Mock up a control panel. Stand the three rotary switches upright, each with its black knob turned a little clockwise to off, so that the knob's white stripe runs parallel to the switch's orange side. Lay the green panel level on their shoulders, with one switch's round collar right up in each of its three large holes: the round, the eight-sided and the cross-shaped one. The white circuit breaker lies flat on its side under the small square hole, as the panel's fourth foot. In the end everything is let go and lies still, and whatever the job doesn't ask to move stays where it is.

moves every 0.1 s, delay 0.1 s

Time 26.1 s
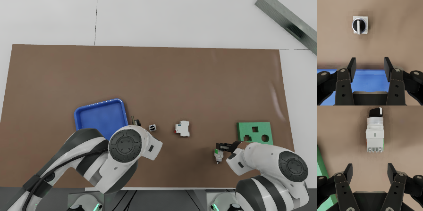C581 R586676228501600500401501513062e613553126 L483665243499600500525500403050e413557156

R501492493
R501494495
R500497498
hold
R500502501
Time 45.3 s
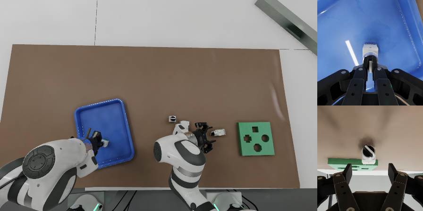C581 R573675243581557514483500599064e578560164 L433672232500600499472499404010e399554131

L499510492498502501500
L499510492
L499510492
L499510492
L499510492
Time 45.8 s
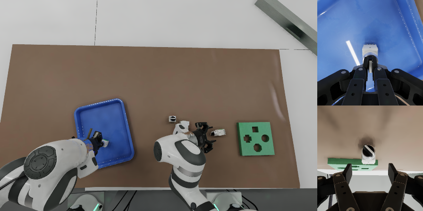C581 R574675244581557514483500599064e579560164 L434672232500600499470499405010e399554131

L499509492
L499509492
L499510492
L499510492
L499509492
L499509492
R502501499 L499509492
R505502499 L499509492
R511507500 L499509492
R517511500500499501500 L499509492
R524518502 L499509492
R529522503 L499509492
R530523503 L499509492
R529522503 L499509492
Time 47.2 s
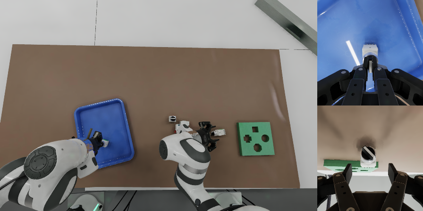C581 R581679245581556514482501598064e579560164 L434672232500600499470499405010e399554131

R523519502 L499509492
R519517502 L499509492
R512514501 L499509492
R508512501 L499509492
R505509501 L499509492
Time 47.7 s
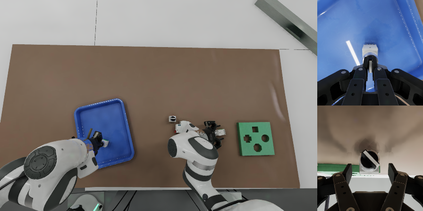C581 R588683245581557514482501598064e581560165 L434672232500600499470499405010e399554131

R503508501 L499509492
R503508501 L499509492
R503508501 L499509492
R503508501 L499509492
R503507500 L499509492
R501505500 L499509492
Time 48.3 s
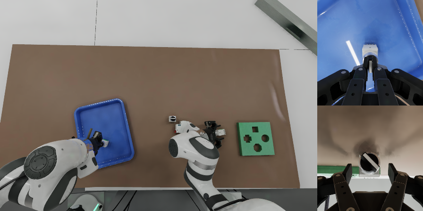C581 R589684246581557514482500598064e581560166 L434672232500600499470499405010e399554131

R500502500 L499509492
R498500500500499500460 L499509492
R498499500500499500460 L499509492
R498499500500500500460 L499509492
R499499499500500500460 L499509492
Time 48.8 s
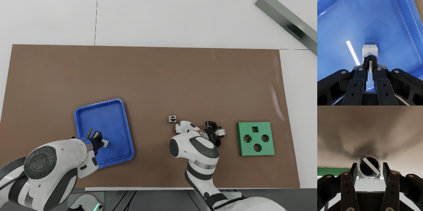C581 R588685246581557515482500598034e581560166 L434672232500600499470499405010e399554131

R499493500499500500466 L499509492
R498486499499500501467 L499509492
R488469499498497507467 L499509492
R479451498496495514490 L499509492
R461444495493491526490 L499509492
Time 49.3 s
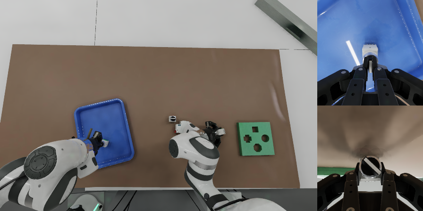C581 R586682247579559517480500598034e584559162 L434672232500600499470499405010e399554131

R447444489489488537490 L499509492
R434458484484484546490 L499509492
R427472480481482551490 L499509492
R424486480478481553490 L499509492
R422494483476480552490 L499509492
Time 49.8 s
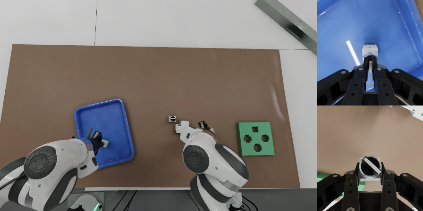C581 R560668244532594511461502592034e596553149 L434672232500600499470499405010e399554131

R423498487475481549490 L499509492
R422499490475481546490 L499509492
R426498495476483539490 L499509492
R431498499477485534490 L499509492
R440501501480487527490 L499509492
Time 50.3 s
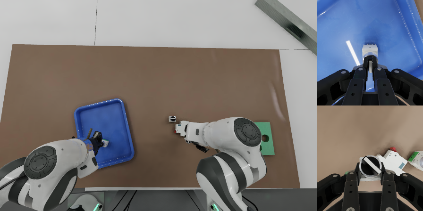C581 R535668238475595480441501581034e596554152 L434672232500600499470499405010e399554131

R447504503482488523490 L499509492
R459517504487491517490 L499509492
R468529505491493513490 L499509492
R478533505494496509490 L499509492
R485533504496498507490 L499509492
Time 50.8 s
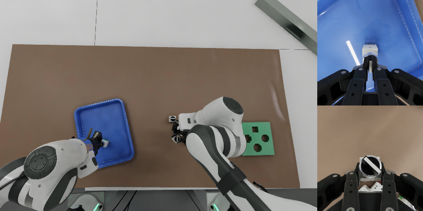C581 R524677237463585462433503574034e586558164 L434672232500600499470499405010e399554131

R487522505498499506490 L499509492
R488512507500500506490 L499509492
R487502508501500506490 L499509492
R489499508502500506490 L499509492
R489499508502500506490 L499509492
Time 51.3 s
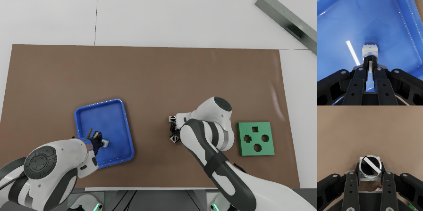C581 R523685236463583459432505573034e581562169 L434672232500600499470499405010e399554131

R489499508502500505490 L499509492
R489499508501501505490 L499509492
R489499508501501505490 L499509492
R489499508501501505490 L499509492
R489499508501501505490 L499509492
R491499506501500504490 L499509492
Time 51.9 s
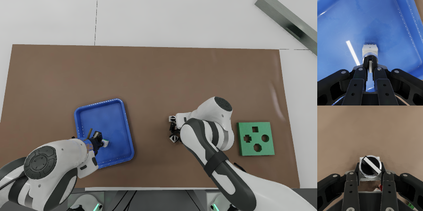C581 R522685237460583460432503574034e581562169 L434672232500600499470499405010e399554131

R494499504 L499509492
R497499502 L499509492
R499499501 L499509492
L499509492
L499509492
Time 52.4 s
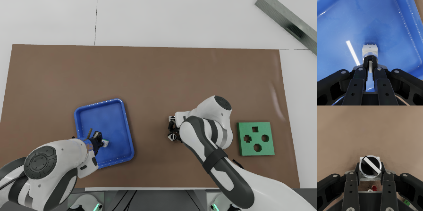C581 R521685239458582461432501574034e580562170 L434672232500600499470499405010e399554131

R501498499 L499509492
R500498498 L499509492
R500498498 L499509492
R500499498 L499509492
R500499498 L499509492
R500498498 L499509492
R500499498 L499509492
R499499497 L499505495499500499506
R499499496 L500500498501500499506
R499500495 L500499499501500499506
R499502495 L501499499
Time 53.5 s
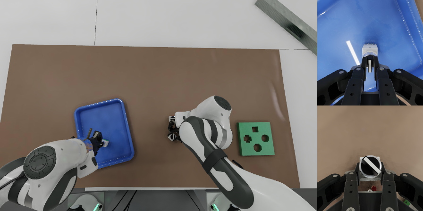C581 R520685238459582461432501573034e580562170 L433672233500600499470499405016e399554131

R499503495 L501499499500500499529
R500505496 L501499499500500499528
R501505496 L501503499500500499528
R501505497 L501507500501500499516
R501505497 L501508501501500499505
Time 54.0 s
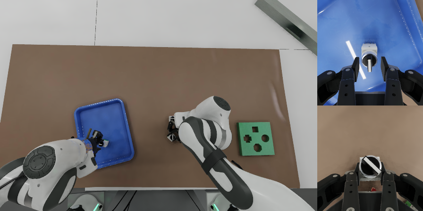C581 R520685238459582461432501573034e580562170 L433673232500600499470499404044e399554131

R501505497 L502509501
R501505497500501500519 L502505502
R501505497500501500519 L502502502
R502503497500501500519 L503499502
R502501498500500500512 L503497502
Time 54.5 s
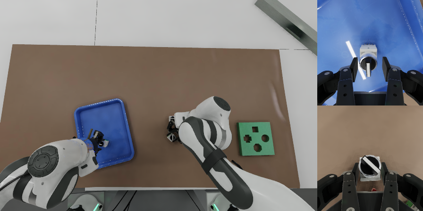C581 R520686237458582460432501573052e580562170 L432677232500600499470499404044e399554132

R500484500 L503497502501500500460
R499468502 L503497502501500500460
R500451502 L503497502501500500460
R502436501 L503497501500500500471
R514439501502502497500 L503490501500500500471
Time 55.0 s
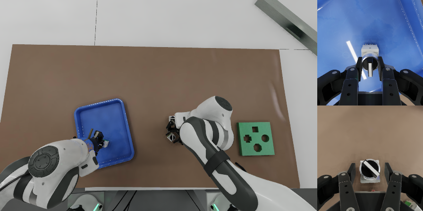C581 R518678238456581460432499573052e583561168 L433676232500600500470500405029e399554132

R526448502503504495500 L504483502500501500471
R546466503504507492500 L515468505500506500490
R563481503505510490500 L525455506500512500490
R583491504506514488500 L546454509499522500490
R596494508508517486500 L561459512499530500490
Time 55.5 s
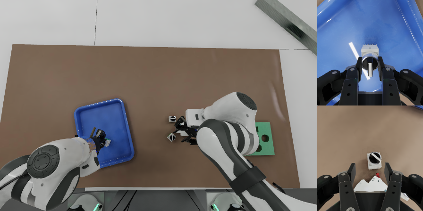C581 R533667241459585468439500579052e592556160 L440668235501600501460501408029e400554134

R604493509509519485494 L579474516499537501490
R605491508509519485494 L591489521498542501490
R604490508509519485495 L598500525497545502490
R602490509509520485500 L600506529496546503490
R602491510508520484500 L596507530496544503490
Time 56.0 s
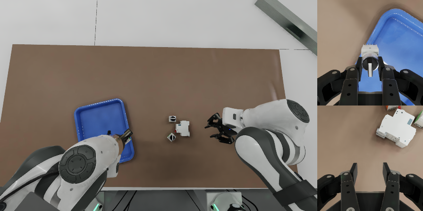C581 R572668247470594484459502591047e604553151 L472660240502600504419504442029e406555144

R601492512508520484500 L592505530496542503490
R600492512507519484500 L580502526496537502490
R598493513506519483500 L571499523497533502490
R590493512505517484500 L556499518497527502490
R582493512504516485500 L546499515497522501490
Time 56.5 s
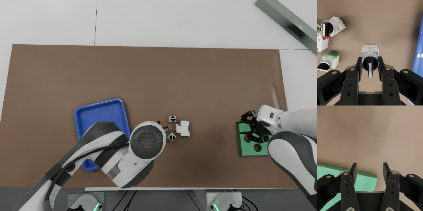C581 R609668251485599495482502598047e610553146 L502663249501600502401501486029e419561164

R570502512504514486500 L532510510497515501490
R562512513503512487500 L521521507497510501490
R549526513502509489500 L512529503498506501490
R540537511500507490500 L508531502498503500490
R528533508500505491500 L507524502
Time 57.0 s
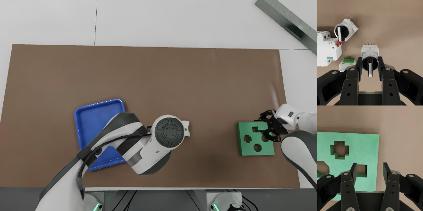C581 R629673254494600500495500600047e610553149 L509671251500600501400500499029e426566172

R519525507500503493500 L505517500
R511512506500502495500 L503509500
R508502506501502497500 L502503499
R506496506502502498500 L501500499
R505493506502502499500 L501499498
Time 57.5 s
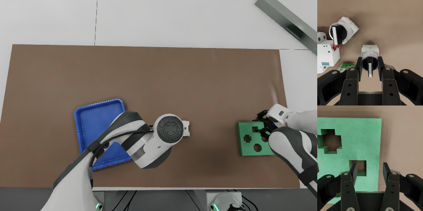C581 R632681254499600497496502600047e608554156 L510676252500600500400500499029e427568175

R505493506502502499500 L501499498
R505493506502502499500 L501499498
R504494505
R503495503
R501496502
R499498500
